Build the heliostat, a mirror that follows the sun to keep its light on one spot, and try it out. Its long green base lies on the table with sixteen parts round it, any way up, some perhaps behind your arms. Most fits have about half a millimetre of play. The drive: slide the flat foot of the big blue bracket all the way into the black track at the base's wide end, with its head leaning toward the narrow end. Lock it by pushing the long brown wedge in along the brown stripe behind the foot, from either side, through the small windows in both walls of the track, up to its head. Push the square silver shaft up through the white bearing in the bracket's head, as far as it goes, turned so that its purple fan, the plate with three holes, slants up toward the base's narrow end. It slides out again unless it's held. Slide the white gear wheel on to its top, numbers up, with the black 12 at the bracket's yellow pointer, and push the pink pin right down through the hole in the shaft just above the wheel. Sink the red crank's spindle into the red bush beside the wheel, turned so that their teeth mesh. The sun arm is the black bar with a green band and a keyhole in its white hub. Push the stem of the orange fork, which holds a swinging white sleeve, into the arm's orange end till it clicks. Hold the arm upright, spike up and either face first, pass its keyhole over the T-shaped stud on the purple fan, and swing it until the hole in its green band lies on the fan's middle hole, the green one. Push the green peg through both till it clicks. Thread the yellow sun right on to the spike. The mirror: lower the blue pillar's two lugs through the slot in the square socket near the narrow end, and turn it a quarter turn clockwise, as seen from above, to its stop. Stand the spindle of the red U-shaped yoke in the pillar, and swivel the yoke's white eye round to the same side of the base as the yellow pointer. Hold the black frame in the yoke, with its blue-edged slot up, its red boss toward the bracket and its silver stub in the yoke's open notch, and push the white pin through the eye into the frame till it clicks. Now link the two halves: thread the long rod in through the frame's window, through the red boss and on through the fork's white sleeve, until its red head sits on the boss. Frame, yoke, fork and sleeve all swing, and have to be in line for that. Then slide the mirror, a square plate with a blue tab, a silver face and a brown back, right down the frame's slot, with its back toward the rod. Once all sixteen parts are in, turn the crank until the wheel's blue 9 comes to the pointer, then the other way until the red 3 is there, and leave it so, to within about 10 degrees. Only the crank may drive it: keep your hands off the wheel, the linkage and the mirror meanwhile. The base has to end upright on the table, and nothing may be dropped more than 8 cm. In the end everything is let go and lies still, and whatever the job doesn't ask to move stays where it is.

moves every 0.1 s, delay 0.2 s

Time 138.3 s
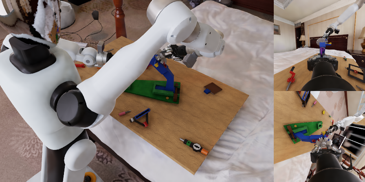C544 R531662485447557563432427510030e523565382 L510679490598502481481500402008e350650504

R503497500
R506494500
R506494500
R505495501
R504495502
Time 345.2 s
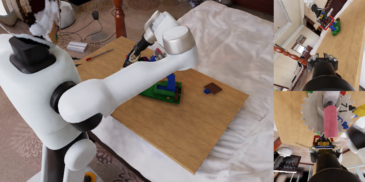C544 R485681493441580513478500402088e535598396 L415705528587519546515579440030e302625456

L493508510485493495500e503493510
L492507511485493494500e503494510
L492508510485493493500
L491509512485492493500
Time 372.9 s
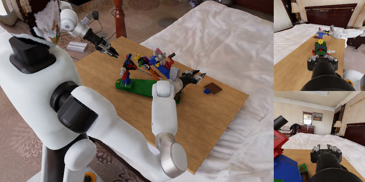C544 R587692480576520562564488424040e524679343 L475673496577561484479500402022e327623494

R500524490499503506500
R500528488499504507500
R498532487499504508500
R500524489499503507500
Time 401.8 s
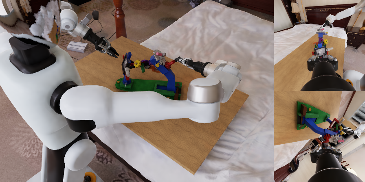C544 R551672487441526577430436468016e548617360 L475673496577561484479500402022e327623494

R502502497
R502501498
R502501498
R501501498
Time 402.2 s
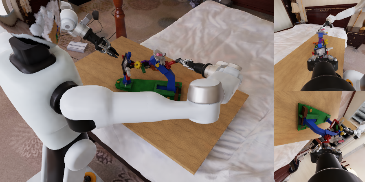C544 R551672486441526577430436468016e548617359 L475673496577561484479500402022e327623494

R501501499
hold
hold
hold
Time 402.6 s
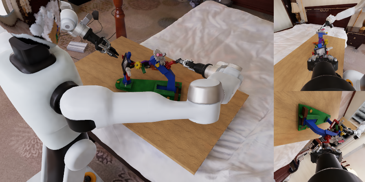C544 R551673486441526577430436468016e548617359 L475673496577561484479500402022e327623494

R498497504
R495493508
R490488509
R486485508
R484484502
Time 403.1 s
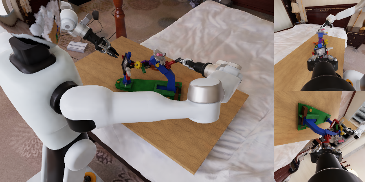C544 R550671487442527577429436469016e548616359 L475673496577561484479500402022e327623494

R483483497
R483486491
R484489487
R488494484
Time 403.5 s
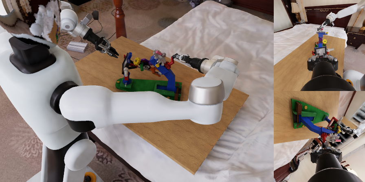C544 R545665487442527577429437469016e548613354 L475673496577561484479500402022e327623494

R492498482
R496503481
R500506482
R501505489
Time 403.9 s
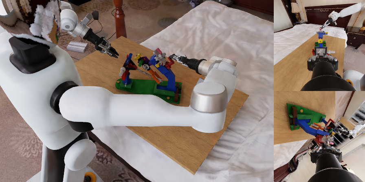C544 R541663480441526577430436468016e547612347 L475673496577561484479500402022e327623494

R503506493
R504507493
R505508492e500507494
R505507495e500507495
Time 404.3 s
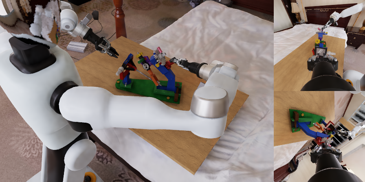C544 R542665476441526577430436468016e547613344 L475673496577561484479500402022e327623494

R504506497
R504506498
R505506499
R505506499
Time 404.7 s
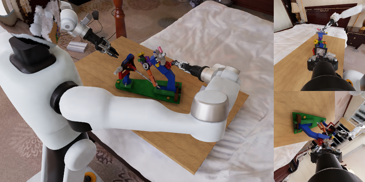C544 R544668474441526577430436468016e547614343 L475673496577561484479500402022e327623494

R503504500
R502502500
hold
hold
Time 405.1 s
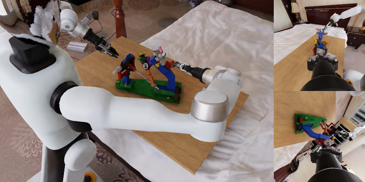C544 R545669474441526577430436469016e547615343 L475673496577561484479500402022e327623494

hold
R500501501500500500514
R500501500500500500514
R499500500500500500512
hold
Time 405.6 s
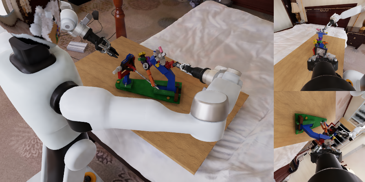C544 R546669474442526577430436469026e547615344 L475673496577561484479500402022e327623494

hold
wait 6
R505498495 L494495501
R509496489 L488491502
R514495484 L486488505
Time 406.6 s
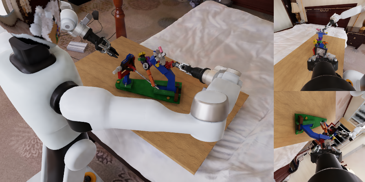C544 R545669473441526576430436468029e547615343 L474673495577561483479500402022e326623493

R515494483 L487489504
R513495485 L489491504
R508497492 L494495502
R506498494 L496496502
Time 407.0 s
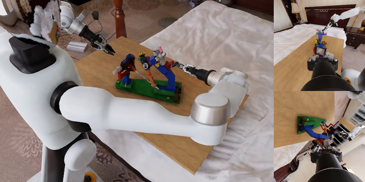C544 R550667467441526577430436468029e546614340 L469669497577561483479500402022e322624490

R506498493 L495495501
R507498492 L494495502
R506498493 L495496502
R506498494 L495496502
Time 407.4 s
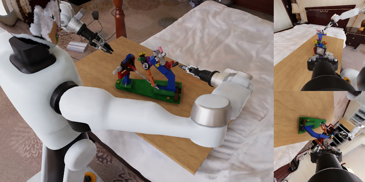C544 R552666464441526577430436468029e546614339 L468667497577561483479500402022e321624488

R506498494 L495496502
R506498494 L495496502
R504499495 L496497501
R502500498 L498498501
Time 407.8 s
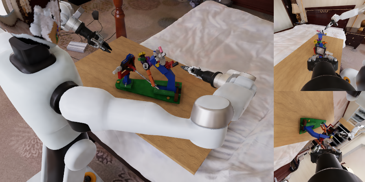C544 R554665462441526577430436468029e546614338 L466666497577561483479500402022e320624487

hold
hold
hold
hold
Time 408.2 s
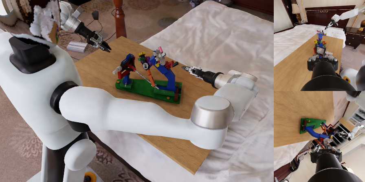C544 R555665461442526577430436468029e545614337 L466665498577561484479500402022e319624487

hold
hold
hold
hold
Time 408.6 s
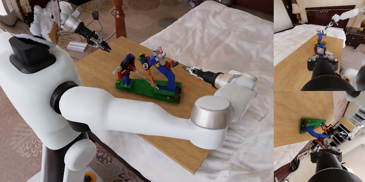C544 R555665461442526577430436469029e545614337 L465665498577561484479500402022e319624487

hold
hold
hold
hold
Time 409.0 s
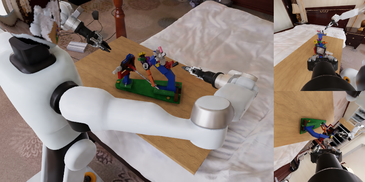C544 R555665461442526577430436469029e545614337 L465665498577561484479500402022e319624487

hold
hold
hold
hold
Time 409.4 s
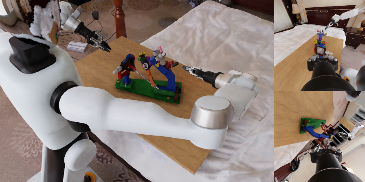C544 R555665461442526577430436469029e545614337 L465665498577561484479500402022e319624487

done
